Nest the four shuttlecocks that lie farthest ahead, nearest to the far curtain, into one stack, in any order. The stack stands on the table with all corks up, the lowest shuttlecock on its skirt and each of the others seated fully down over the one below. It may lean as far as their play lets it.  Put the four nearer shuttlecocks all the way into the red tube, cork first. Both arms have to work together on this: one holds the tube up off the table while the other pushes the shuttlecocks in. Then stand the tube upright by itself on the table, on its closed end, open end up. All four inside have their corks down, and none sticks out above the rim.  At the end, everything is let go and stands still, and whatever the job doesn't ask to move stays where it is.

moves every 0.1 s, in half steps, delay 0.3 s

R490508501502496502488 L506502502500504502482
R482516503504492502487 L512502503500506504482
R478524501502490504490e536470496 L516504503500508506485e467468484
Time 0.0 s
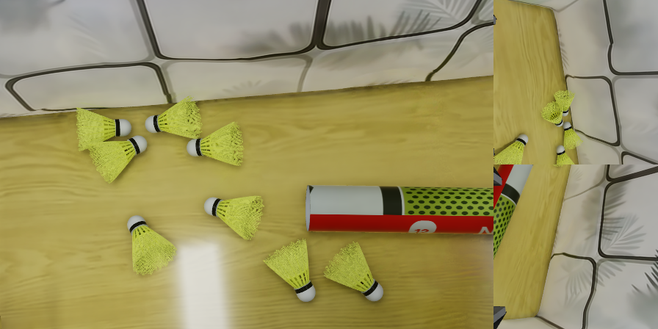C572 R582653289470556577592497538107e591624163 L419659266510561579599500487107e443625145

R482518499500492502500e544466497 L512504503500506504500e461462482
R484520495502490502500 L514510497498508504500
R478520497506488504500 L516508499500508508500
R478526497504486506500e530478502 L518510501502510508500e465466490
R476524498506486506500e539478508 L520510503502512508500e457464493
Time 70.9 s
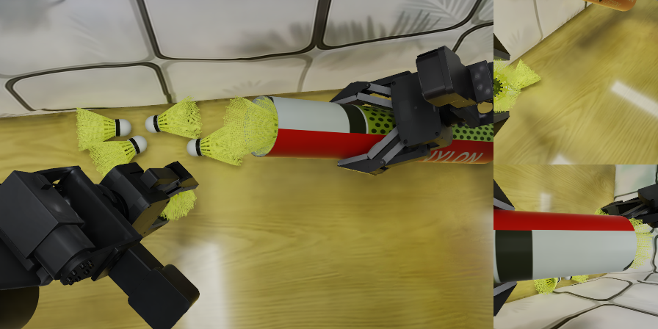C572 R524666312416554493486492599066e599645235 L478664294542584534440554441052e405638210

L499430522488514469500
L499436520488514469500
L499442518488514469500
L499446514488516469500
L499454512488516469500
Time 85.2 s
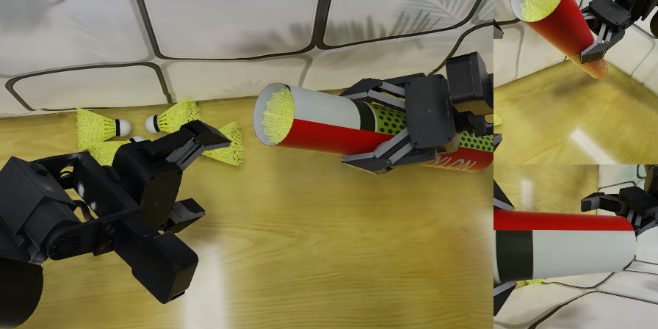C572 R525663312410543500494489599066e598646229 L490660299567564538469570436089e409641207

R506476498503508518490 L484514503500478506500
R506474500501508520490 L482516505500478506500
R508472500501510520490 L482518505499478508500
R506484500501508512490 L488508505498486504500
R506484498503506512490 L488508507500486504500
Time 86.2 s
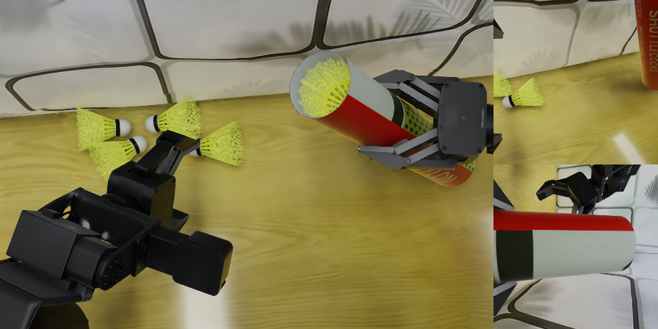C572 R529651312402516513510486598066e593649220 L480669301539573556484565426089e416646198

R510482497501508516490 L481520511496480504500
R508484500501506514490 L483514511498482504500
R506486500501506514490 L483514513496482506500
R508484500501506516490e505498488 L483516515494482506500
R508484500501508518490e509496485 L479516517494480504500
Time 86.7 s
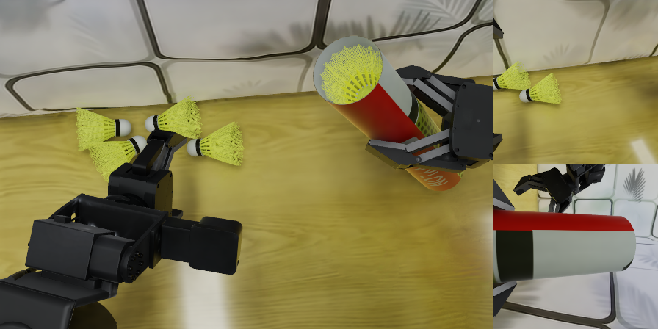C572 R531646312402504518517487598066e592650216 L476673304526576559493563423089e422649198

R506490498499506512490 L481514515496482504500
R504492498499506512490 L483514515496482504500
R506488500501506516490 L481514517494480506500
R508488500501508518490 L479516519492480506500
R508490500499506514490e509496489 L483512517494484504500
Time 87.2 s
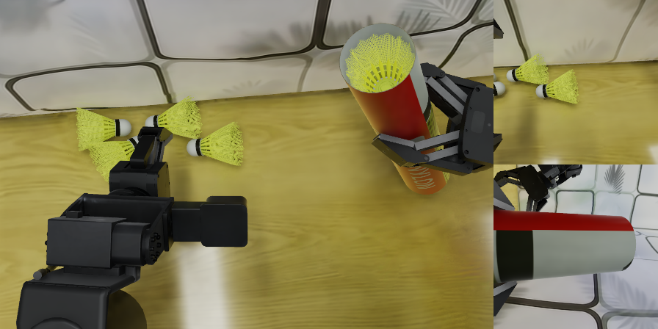C572 R533643312403492523524488596066e592650214 L472678306512580559502559419089e429652200

R508492500499506514490e515494491 L481510517496482504500
R506496498499506514490 L479512519494480506500
R504498498499506516490 L481516519492480506500
R504496500499506514490 L483510517494484504500e504500536
R504498500501506514490e508496494 L485508515494484504500e498498538
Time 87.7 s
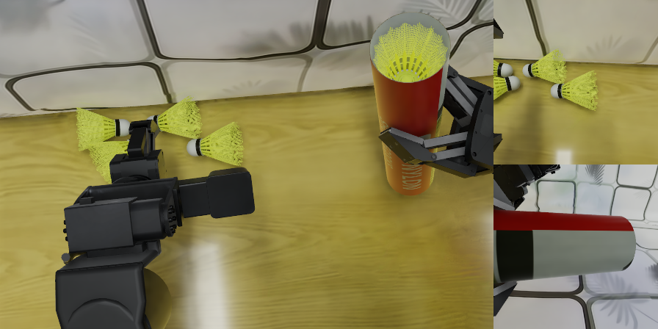C572 R535639312407478529532492595066e591650211 L467683309497584553514553417089e437654206

R504498500501506514490e512496495 L481508517497484508500
R500504498499504512490 L485508517496484506500
R500500498499506512490 L487510515494486504500
R502500498499504510490 L487506513496488504500e496494534
R502504498499504508490e512496499 L487504513496488504500e492494537
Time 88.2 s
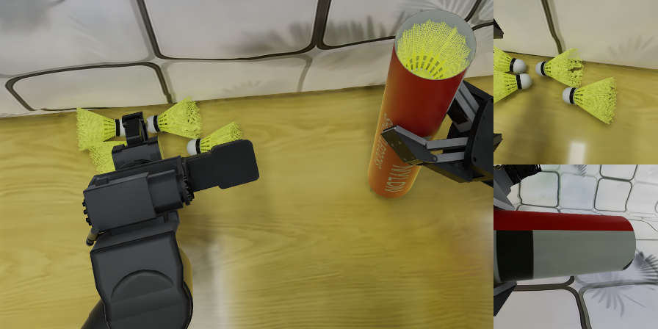C572 R536638312412467533537495593066e591650210 L464686312485587547523550416089e440655213

R500504500500504508490e516494503 L487502513496488506500
R498510498500502506490 L489504513498488504500
R498508498498502506490 L491504511498490504500
R500502500500502506490 L489504511496490504500e498494530
R500502498500502508490e506498504 L489502511496490504500e496492532
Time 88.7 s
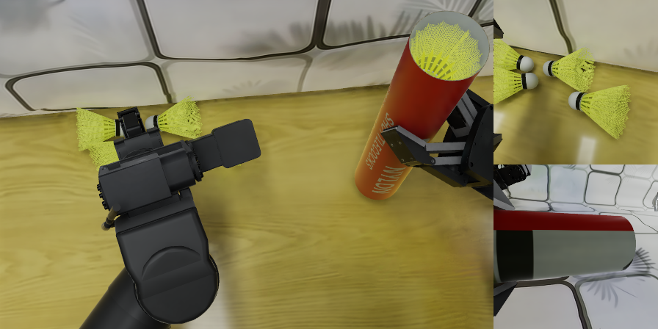C572 R537639312415461537540498591066e591650209 L462688314478588542529547417089e442654219

R500502500500502506490e512496505 L489500513498492504500
R498508498 L491502509498490504500
R498506500 L491504509498488504500
R498508500 L491504509498488504500
R498506500 L489504509498490504500e503492524
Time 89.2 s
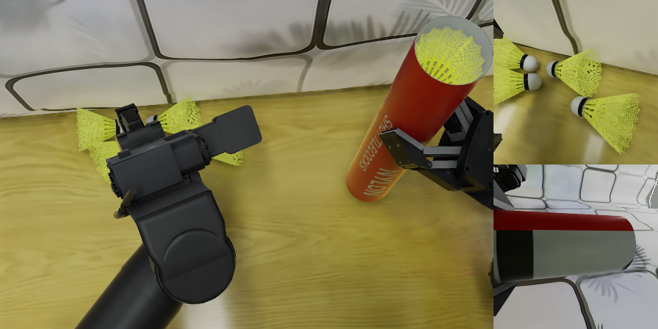C572 R537640312418458538542500591066e591650210 L460690315472588537534545418089e444653225

R498506500e510496505 L489504509498490504500e502492526
R498506498e512496507 L487504511498490504500
R498508498 L491504509498488504500
R500504500 L494500506498492502500
L494498504
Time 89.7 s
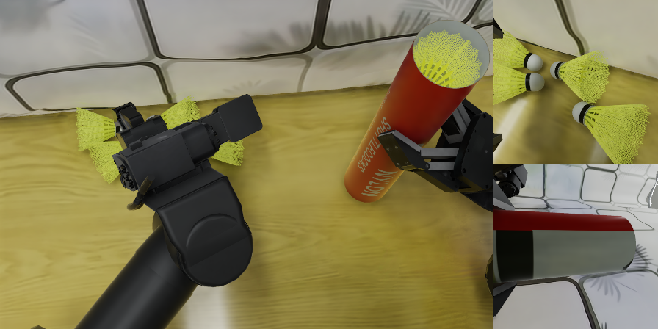C572 R537642312418458538542499591066e592650211 L459692316465588532540545420089e447652229

L492496504
L494496504
L494496504
L492496504
L494498502
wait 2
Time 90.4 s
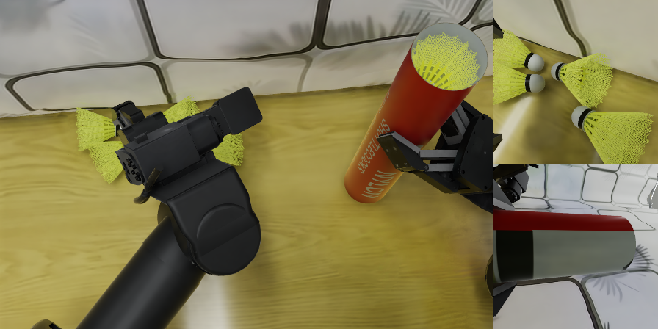C572 R537643312418458538542500591066e592650211 L459692317463588530542544421089e449652231

hold
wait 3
R498500500500500500540 L500500502500500500461
R498500500500500500540 L500500502500500500461
R500500500500500500537 L500500500500500500471
R500500500500500500518 L502500498500500500490
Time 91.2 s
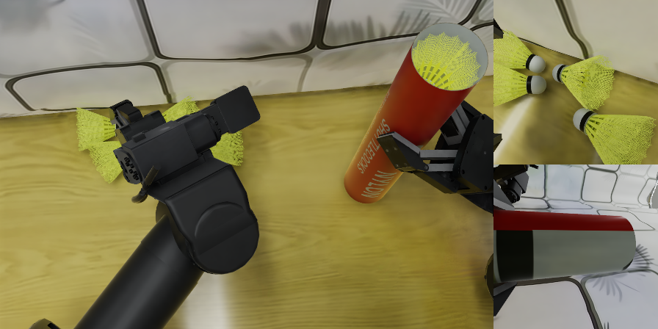C572 R537643312418458538542500591069e592650211 L458692317463588530542544421080e449652231

hold
hold
hold
hold
hold
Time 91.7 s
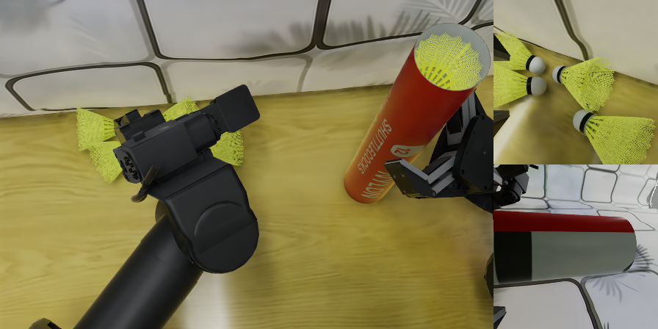C572 R537643312418458538542500591107e592650211 L458692317463588530542545421051e449652231

hold
L494510504500504500500
L489520509500506500500
L482526507500508500500
L484522505500506500500
R510498495 L486518503
R521496491 L492514506e483494513
R529496486 L490516505e481492517
R527496486 L489512509
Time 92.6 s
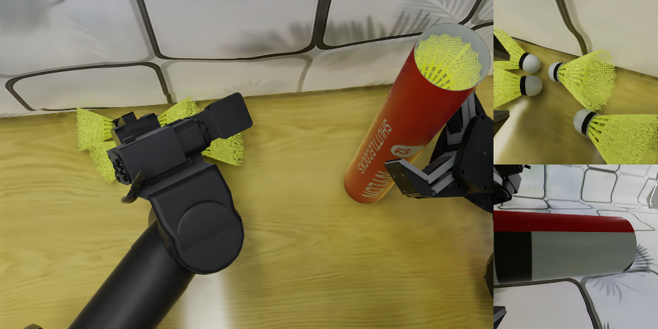C572 R537643312418457538542500591107e593649211 L456696319465588532538545419051e446652230

R517498491 L494508504
R516498493 L494508504
R518498493 L494510504e489494513
R519498491 L494512504e487492513
R519498491 L490508507
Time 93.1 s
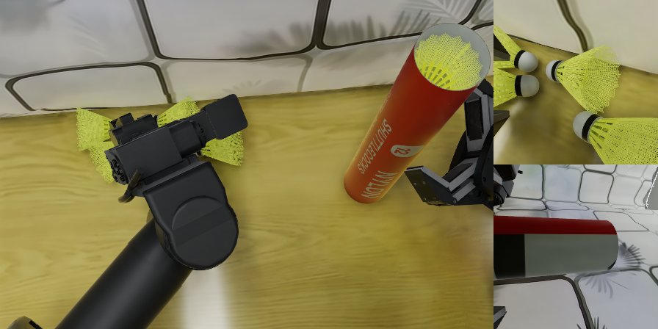C572 R542641310418457538542500591107e595648208 L454700320465588532538545419051e444651232

R518498493 L494508504
R516498493 L494508504
R512498493 L494506504
R510498495 L496504504
R510498495 L496506504
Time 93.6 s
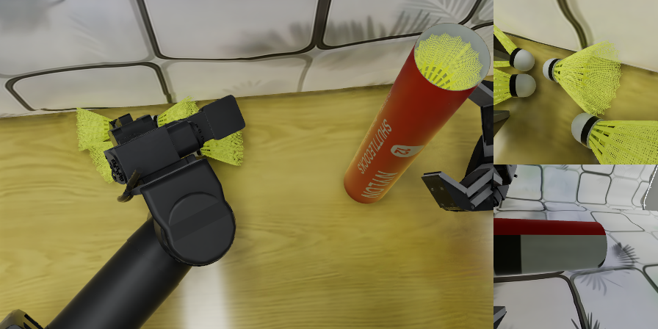C572 R546640308418457538542500591107e597647207 L453702320465588532538545419051e443650233

R512500495 L496506502e491494511
R512500495 L496506502e491494511
R512498495 L494502506
R510498495 L496504504
R510500495 L496506502
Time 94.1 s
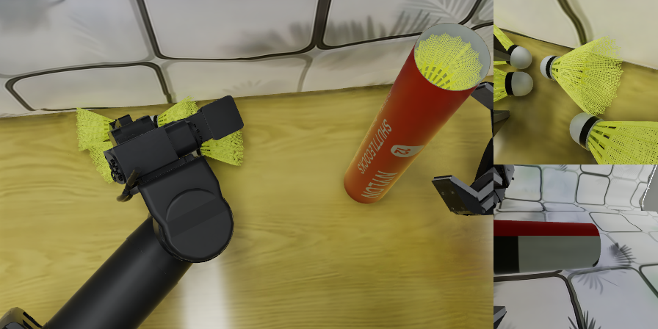C572 R549640307418457538542500591107e599646206 L453704321465588532539544419051e443650234

R510500495 L496506502
R510498495 L496506502
R510498493 L498506502
R512498493 L498506502
R510500495 L498506502
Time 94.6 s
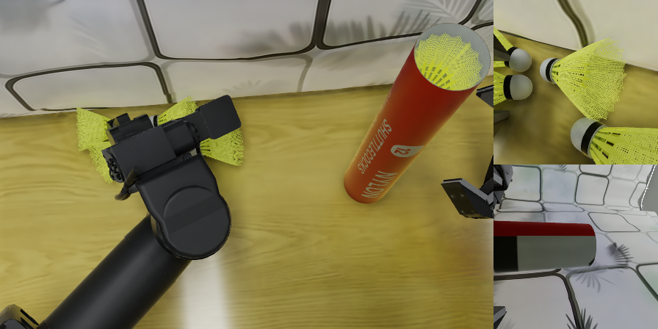C572 R551639306418457538542500591107e600645205 L452704322465588532538545419051e442649234

R506500498 L498504500
Le494496506
Le494496506
L496498504
L496500502
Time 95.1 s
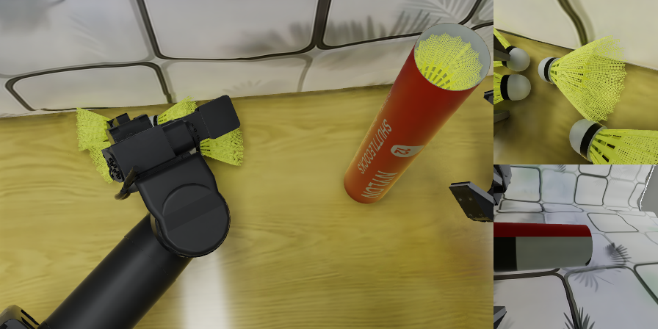C572 R552639305418457538542500591107e601644204 L452705322465588532538545419051e442649234

hold
hold
hold
L498500500500500500482
L498500500500500500482
L500500500500500500487
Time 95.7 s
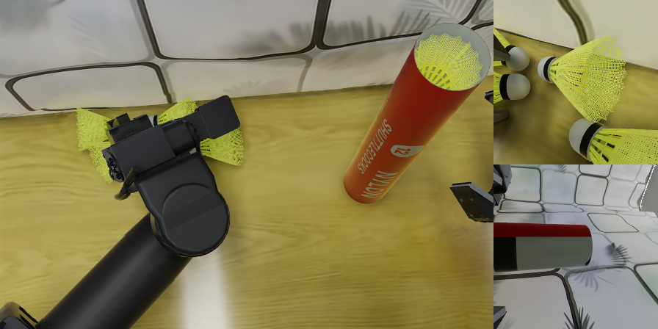C572 R553639305418457538542500591107e601644204 L452706322465588532538545419051e442649235

L502500500500500500495
hold
hold
L500500500500500500506
hold
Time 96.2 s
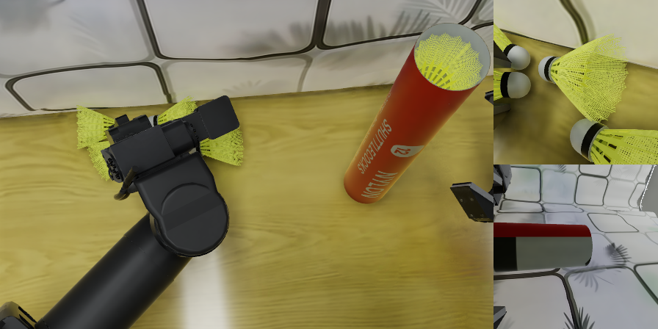C572 R553639305418457538542500591107e601644204 L452706322465588532538545419037e441650233

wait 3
L504490496505500490500
L510480493511500479500
L511474485516500471500
L515474479518500465500
L514480473516500469500
L512484473514500475500
L514488473512500475500
L507492484505500486500
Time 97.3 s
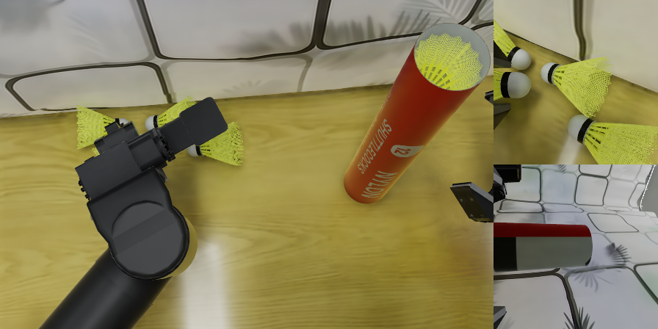C572 R553639305418457538542500591107e601644204 L455700319484589543548545424037e436652225

L505492484505500488500
L513490483511500481500
L514492473511498479500
L509494477507498484500e489500459
L513492479507500484500e490498461
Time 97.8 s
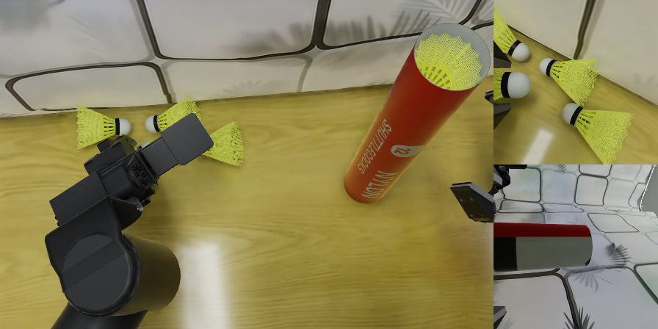C572 R553639305418457538542500591107e601644204 L459698315500586551555543428037e435653213

L511490479511500483500
L516494475511500481500
L512496475507500484500
L513494477507500484500
L515494477511500481500
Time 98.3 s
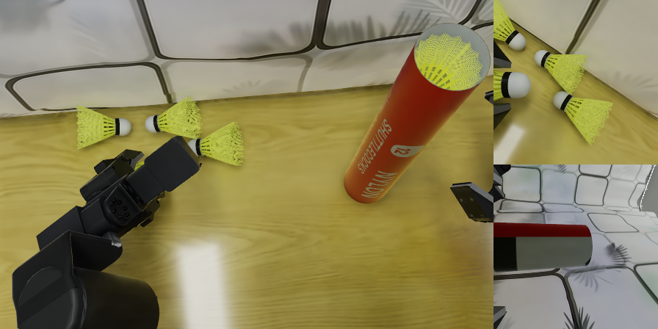C572 R553639305418457538542500591107e601644204 L462696310513580558561539432037e434653201

L516496475511498479500e497488448
L512498475507498482500e491488456
L511496477509500483500
L514496475511500483500
L514498473509500481500
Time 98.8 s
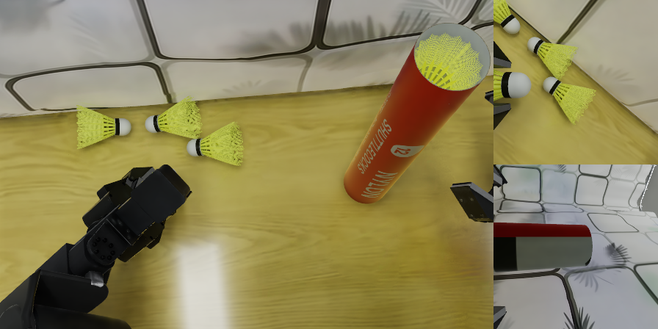C572 R553639305418457538542500591107e601644204 L467695305526572564568534435037e436652188

L513498477507500484500
L511500479509498483500e488484467
L516502475509498479500e486482467
L514506471509500481500
L511506479507500486500
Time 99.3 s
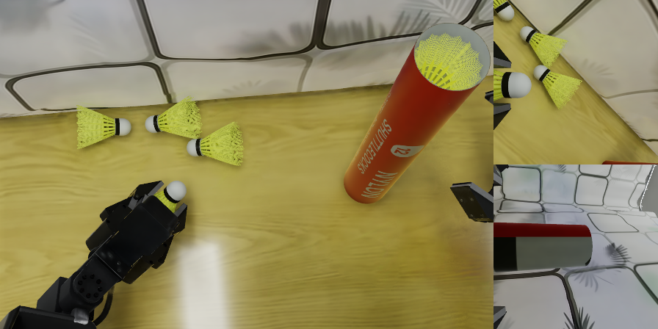C572 R553639305418457538542500591107e601644204 L471693300537561570572529437037e436649178

L511506479507500484500
L513502481509500481500
L513508477509500481500e487488485
L509506483507498486500e482490493
L509508483505500488500
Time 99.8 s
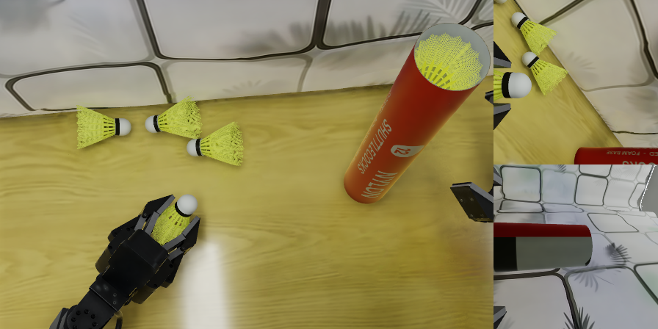C572 R553639305418457538542500591107e601644204 L476693294547546575577521439037e435646171

L513504485509502483500
L511506485509500483500
L509508485505500486500
L509504489503500490500e492500502
L507504492505500488500e490502507
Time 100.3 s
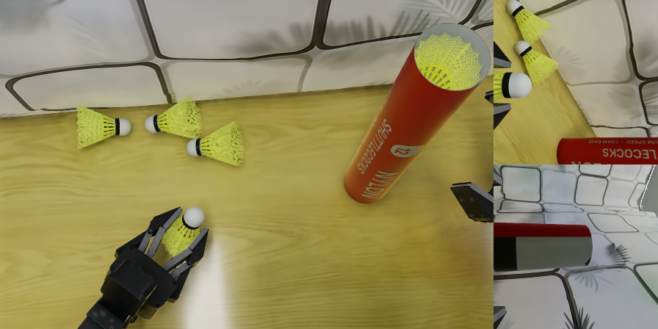C572 R553639305418457538542500591107e601644204 L479693291552533578579515441037e434644169

L507504492509502485500
L505508492507500486500
L508506494507500486500
L510502493507500488500
L506506496505500490500e495506514
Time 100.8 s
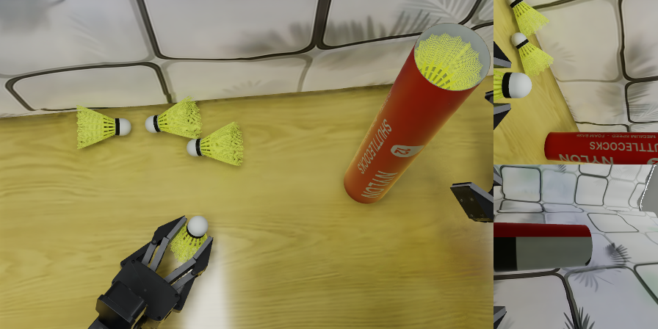C572 R553639305418457538542500591107e601644204 L481694289556522580581509441037e434645171

L504508498503500490500e491506519
L502512498503502492500
L502510498503500492500
L502510500503500492500
L504508500505500492500
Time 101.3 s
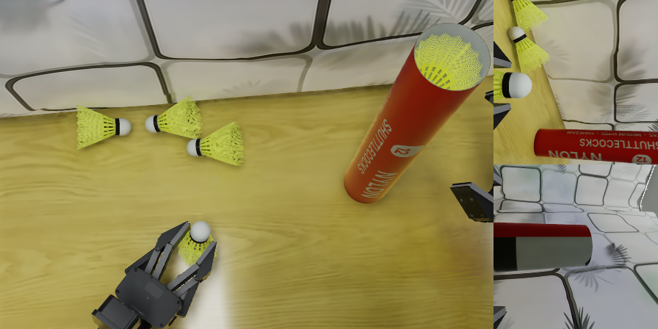C572 R553639305418457538542500591107e601644204 L482695287558512581581503442037e435647174

L504508500505500492500
L504506500e489504517
Le485500509
hold
hold
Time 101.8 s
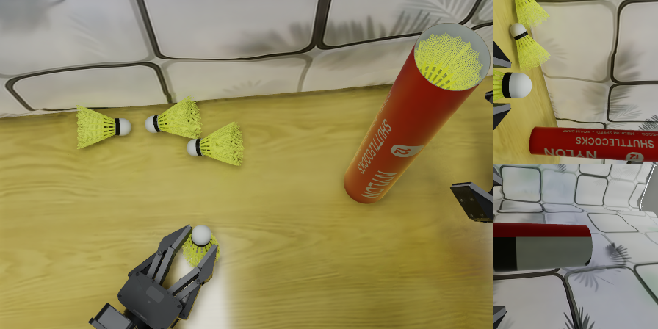C572 R553639305418457538542500591107e601644204 L483697287558505581582500442037e437649177

hold
hold
L498500498500500500522
L498500498500500500522
L500500500500500500516
hold
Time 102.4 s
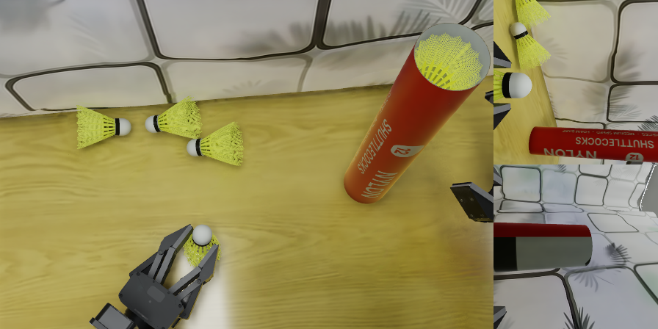C572 R553639305418457538542500591107e601644204 L483697287558504581581500442039e435649179

hold
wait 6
L494494492497502508500
L487488485495504516500
L477480483494504526500
L473478486492506533500
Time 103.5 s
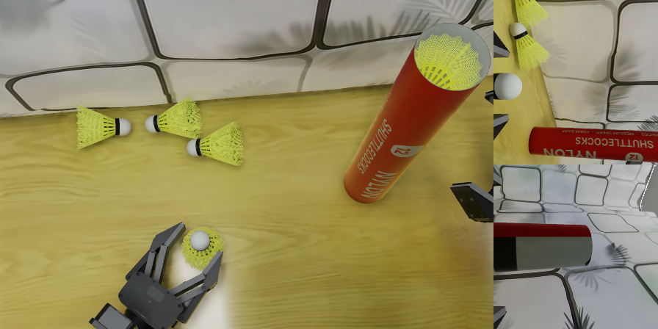C572 R553639305418457538542500591107e601644204 L483697287558505581581500442058e434648178

L472476494494506534500
L472478500494506534500
L484482501495504522500
L482484507497502520500
L479490509494504526500
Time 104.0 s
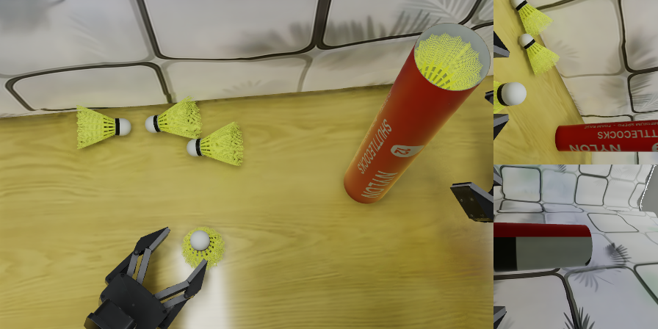C572 R553639305418457538542500591107e601644204 L477694284558527577576516437058e423641171

L479484511495504522500
L483484515497504520500
L481492517496504524500
L479486521496504524500
L481484523495504522500
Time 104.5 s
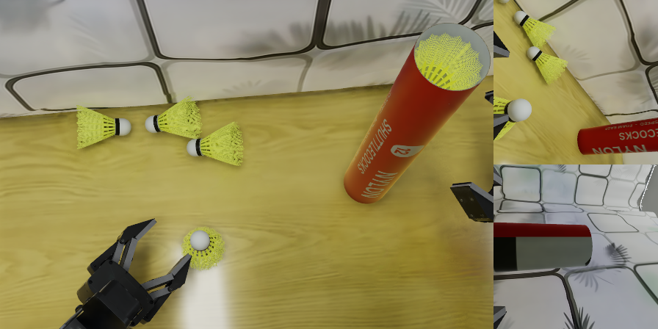C572 R553639305418457538542500591107e601644204 L472692286553542574570528434058e417637170

L484486525495504522500
L484488527495504522500
L491490521499504514500
L491490521499504514500
L487496521495504518500
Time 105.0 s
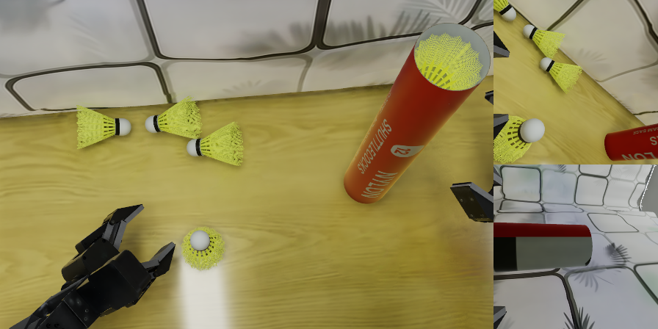C572 R553639305418457538542500591107e601644204 L466691290544558569561537430058e412636175

L486490529497504520500
L488490525497502516500
L490490525497504516500
L490492527495504516500
L488492531495504518500
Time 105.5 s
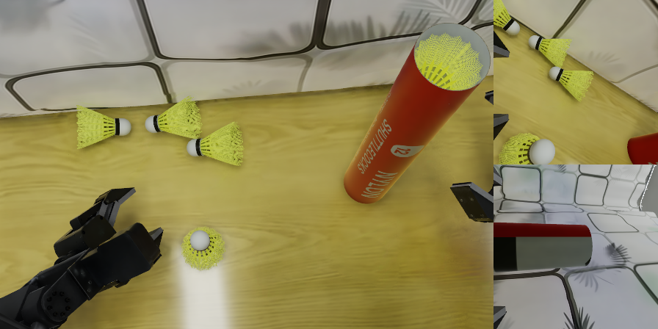C572 R553639305418457538542500591107e601644204 L462691295536567565553543427058e410638183

L490492529497504518500
L490494529497504518500
L488498529495504516500
L486496531495504518500
L486496529495504518500
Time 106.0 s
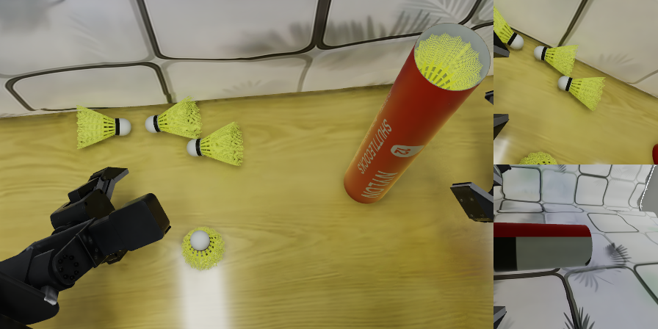C572 R553639305418457538542500591107e601644204 L459690302526576560543547423058e407639195

L488496529495506518500
L486498531495504518500
L486498531495504518500
L490498529495504518500
L492498529495504518500
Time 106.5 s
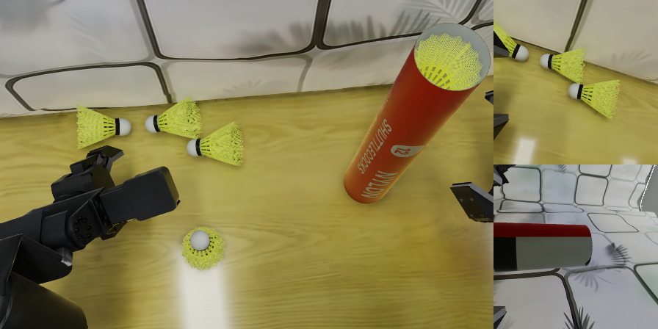C572 R553639305418457538542500591107e601644204 L455690308515582555533548419058e406639208

L494498526493504518500
L492498527495504516500
L494498526497504514500
L495500516497504510500
L497500516497504510500
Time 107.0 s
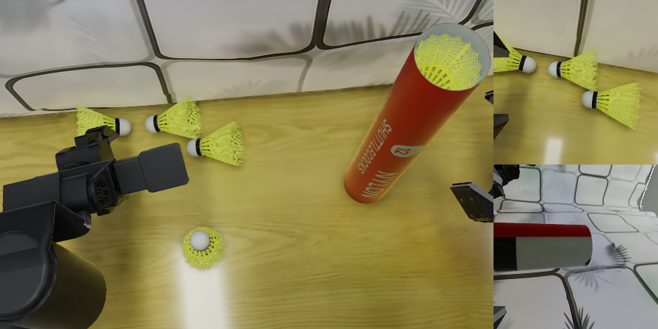C572 R553639305418457538542500591107e601644204 L452690314504587550523548415058e407638219

L493500516497504512500
L495498518497504514500
L495498516497502512500
L499500514497502510500
L497500512497502510500
